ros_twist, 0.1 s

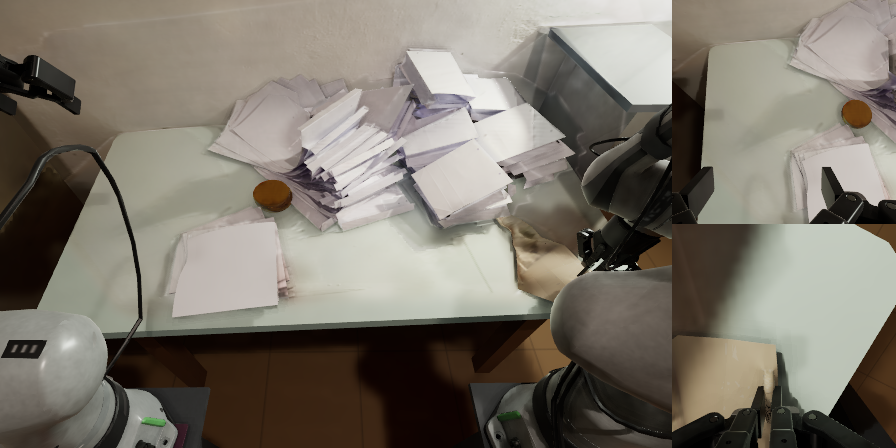R 286 -544 35, -5 6 -100, -88 -47 2, 9. L 351 401 404, 50 -2 -87, -2 -100 1, 88. Camera -107 -3 709, 62 -1 -78, -1 -100 0

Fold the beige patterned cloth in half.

right_twist: {linear: {x: 0.120, y: 0.013, z: 0.134}, angular: {x: 0.18, y: 0.07, z: -0.26}}
right_gripper: {position: 0.001}
left_twist: {linear: {x: 0.000, y: 0.000, z: 0.000}, angular: {x: 0.00, y: 0.00, z: 0.00}}
left_gripper: {position: 0.088}
